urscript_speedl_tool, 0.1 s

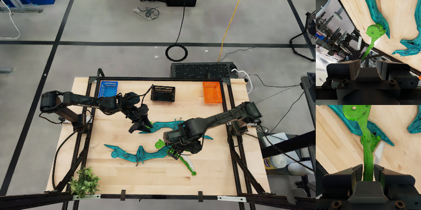R 111 884 171, -11 99 -13, 57 17 81, 17. L -37 853 255, 74 41 -53, 25 56 79, 32. Camera 1035, 1 91 42, 100 -1 0

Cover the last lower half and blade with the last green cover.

speedl(in_tool([-0.097, -0.054, 0.049, -0.48, 0.47, 0.29]), a=5) # right
rq_move(255) # right
speedl(in_tool([0.040, -0.035, -0.089, 0.00, 0.00, 0.00]), a=5) # left
rq_move(152) # left
